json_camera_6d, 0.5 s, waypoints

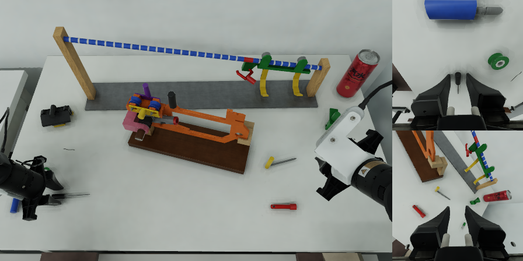R 264 50 579, -8 -20 98, 63 -77 -11, 30. L -344 159 709, 24 46 85, -8 -87 49, 31. Camera 705, -1 -50 -87
{"right": {"position": [0.264, 0.050, 0.579], "rotation": [-0.775, -0.603, -0.187, 0.626, -0.773, -0.105], "gripper": 0.030}, "left": {"position": [-0.344, 0.159, 0.709], "rotation": [-0.968, 0.187, 0.166, -0.082, -0.865, 0.494], "gripper": 0.031}}

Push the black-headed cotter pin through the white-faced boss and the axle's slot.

{"right": {"position": [0.264, 0.050, 0.579], "rotation": [-0.776, -0.603, -0.187, 0.626, -0.773, -0.106], "gripper": 0.031}, "left": {"position": [-0.344, 0.159, 0.709], "rotation": [-0.968, 0.187, 0.166, -0.082, -0.866, 0.494], "gripper": 0.000}}
